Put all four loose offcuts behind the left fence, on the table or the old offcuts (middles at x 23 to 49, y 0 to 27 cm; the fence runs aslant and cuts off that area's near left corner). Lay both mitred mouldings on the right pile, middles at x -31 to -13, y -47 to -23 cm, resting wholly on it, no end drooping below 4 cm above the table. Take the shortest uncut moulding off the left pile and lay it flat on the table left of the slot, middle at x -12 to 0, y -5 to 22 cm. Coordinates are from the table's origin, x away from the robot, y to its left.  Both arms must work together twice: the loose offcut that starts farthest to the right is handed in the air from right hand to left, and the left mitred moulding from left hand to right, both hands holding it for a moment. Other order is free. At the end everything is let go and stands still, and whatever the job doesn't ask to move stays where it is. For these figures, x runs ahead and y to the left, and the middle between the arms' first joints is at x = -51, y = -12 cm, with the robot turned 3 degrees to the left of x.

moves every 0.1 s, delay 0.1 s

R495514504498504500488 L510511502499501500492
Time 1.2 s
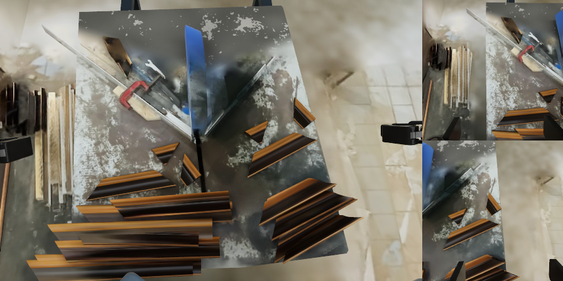C568 R591632311497589545600499508088 L421628299496587549599498511088

R490527508496509500488 L519523503499501500492
R482549515493517500488 L534541506498503500492
R476566520490524500490 L546555508497504500490
R471579524488530501495 L556566510496505500500
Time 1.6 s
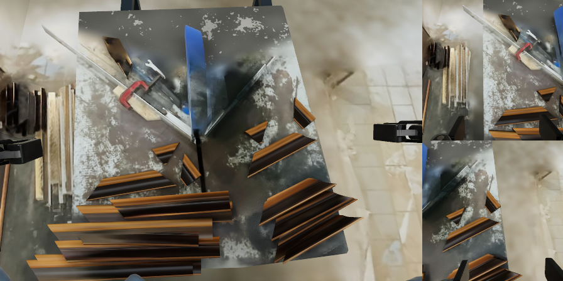C568 R589637312500590543600500501078 L425633299497588548600498510080

R468588526486535502500 L562572510495505500500
R467592527485538503500 L565576511495506500500
R466594527485540504500 L567578511495506500500
R465595527485541506500 L568579511495506500500
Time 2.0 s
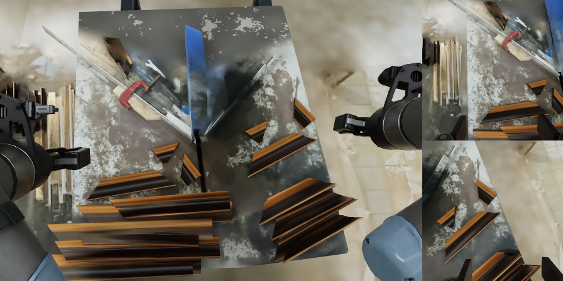C568 R582657319508595531597500474076 L439649302499589545600498505078

R465596526485542507500 L568580510495507500500
R464597527486542509500 L569580510494507501500
R464597527486542510500 L569580510494507501500
R465596527488540511500 L569580510494507501500
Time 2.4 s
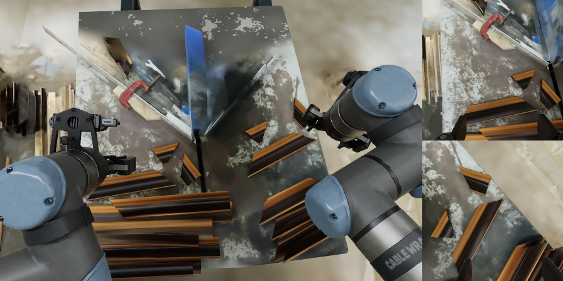C568 R573680325510598515582500443076 L455668305501591541600499500078

R465595527489538511500 L568580510494507501500
R469586524491533510500 L568580510494506501500
R472578522493528509500 L568580510495506501500
R480556515495520506500 L568580509495506501500
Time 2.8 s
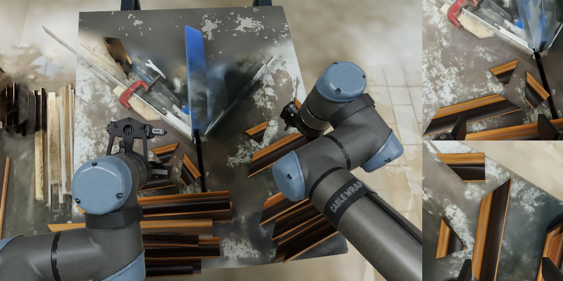C568 R565703332505600504560500420076 L471687308503593536600499494078

R487537510497513504500 L567579509495506501500
R493521505498507502500 L561572508496505501500
R497510503499504501500 L555565507496504501500
R499505501 L539547505497503500500
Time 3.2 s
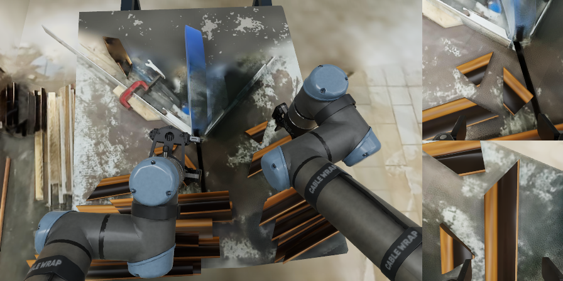C568 R561713335501600500549500413076 L487706310504595532599500489078

R500502501 L525530503
L514516502
L507508501
L503504501
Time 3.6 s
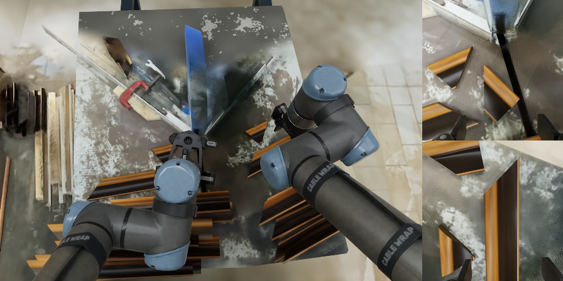C568 R561714335500600500547500412076 L495715311504595530599500487078

L502502501
hold
hold
hold
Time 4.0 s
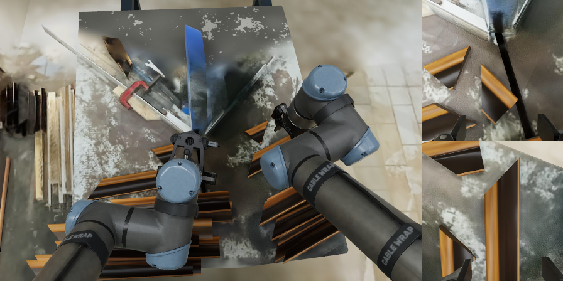C568 R561714335500600500547500412076 L495716311504595530599499487078

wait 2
R500514500 L501513503
R500528500 L503526507
R500544500 L503541511500499500500
R501556500 L504552514
R501554499 L503550513
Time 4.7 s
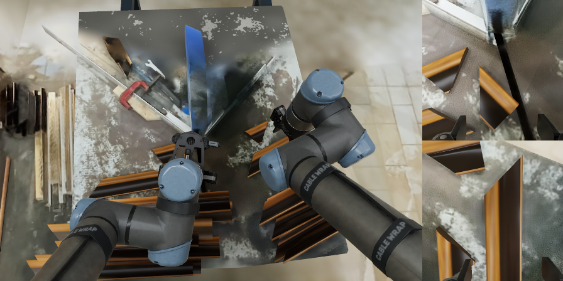C568 R561721336500600500548500412076 L496722313505595530599499487078

R501549499 L502546512
R501537499 L501535508
R501527499 L500525506
R501518499 L500516504
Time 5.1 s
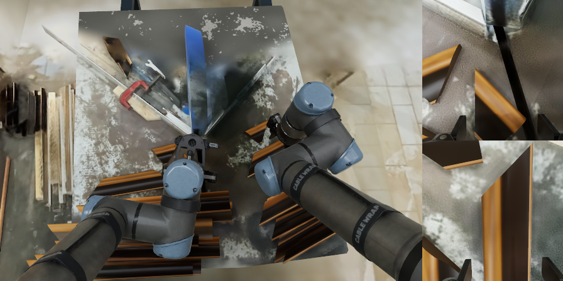C568 R561731336500600500548500412076 L497731316504595530599499488078

R501511499 L500509502
R501507499 L500505501
R501504499 L500502500
R501503499500500500460 L500501500500500501460
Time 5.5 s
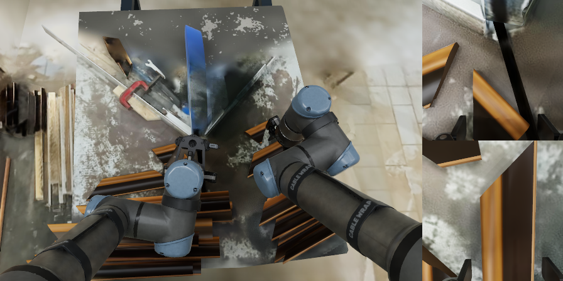C568 R561733335500600500548500412076 L497734317504595530599499488078

R500502499500500500460 L500500500500500501460
R500501500500500500460 L500500500500500501460
hold
R500500500500500500460 L499500500500500500460
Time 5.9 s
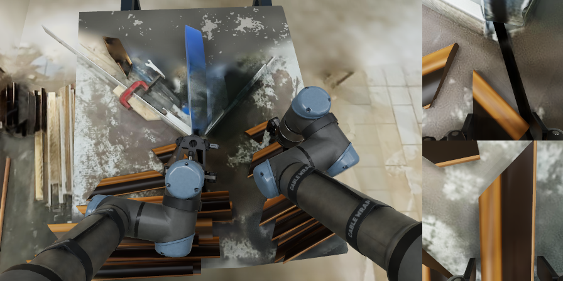C568 R561734335500600500548500412062 L497734317504595530599500488061

R500500500500500500460 L499501499500500500460
R500488500500500500460 L499489496500500500460
R500476500500500500460 L499478492500500500460
R500461500 L498464488
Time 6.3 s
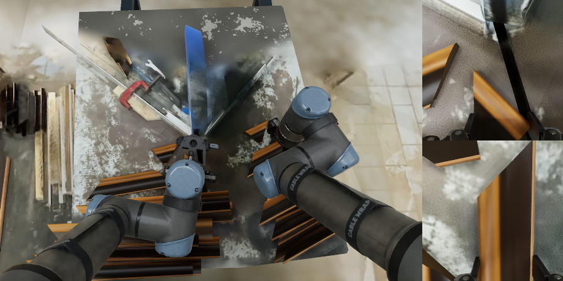C568 R561734335501600500548499412056 L497733316504595530599500488059

R499448501 L498453485
R499456501 L498460487
R499467501 L499471490
R500480501 L499483494
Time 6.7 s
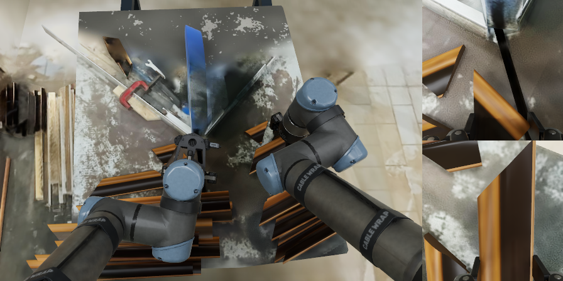C568 R561724335500600500548500412056 L496725314503595530599500488059

R500489501 L500491496
R500494501 L500496498
L500498499
hold
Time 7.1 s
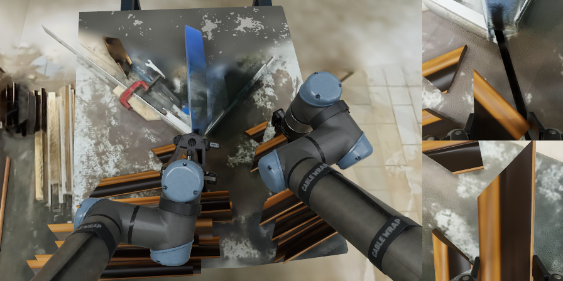C568 R561720335500600500548500412056 L496722313503595530599500488059

R500503500
R500504500
R500504500
R500504499
